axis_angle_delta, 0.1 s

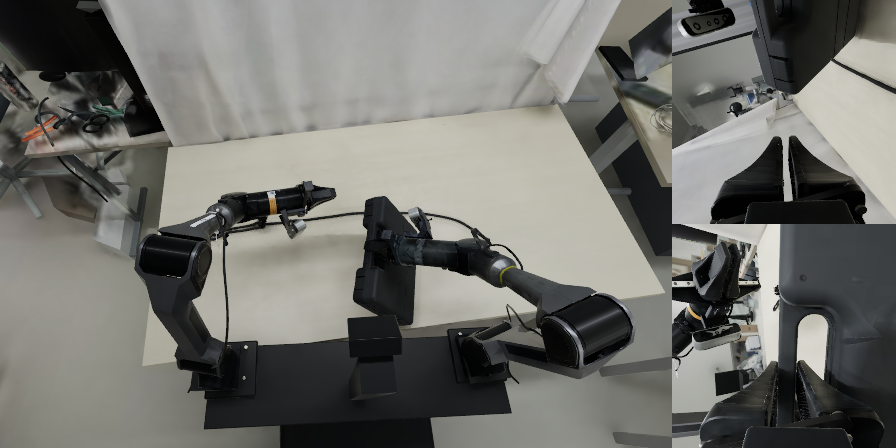R 223 -65 193, 33 83 -45, -7 -46 -89, 15. L 355 29 218, 25 -95 -21, 19 26 -95, 6. Camera -102 25 956, 45 -1 -89, -5 -100 -1

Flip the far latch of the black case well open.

right position: -0.8 -0.4 -1.7; rotation: -0.89 -0.04 0.45 3.4; gripper: 0.0
left position: -1.4 -0.5 -3.2; rotation: 0.45 0.20 -0.87 5.7; gripper: 0.6
